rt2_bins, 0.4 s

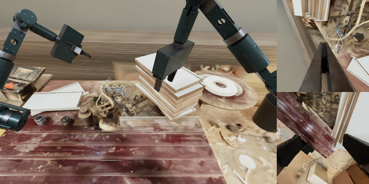R 526 -100 382, 12 13 -99, 73 -69 0, 80. L 772 272 381, 48 -55 -69, -50 47 -73, 0. Base. Camera 105 -1 684, 77 0 -64, 1 -100 0

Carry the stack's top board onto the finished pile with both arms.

0 128 128 128 128 128 128 0 128 128 128 128 128 128 255 137 126 120
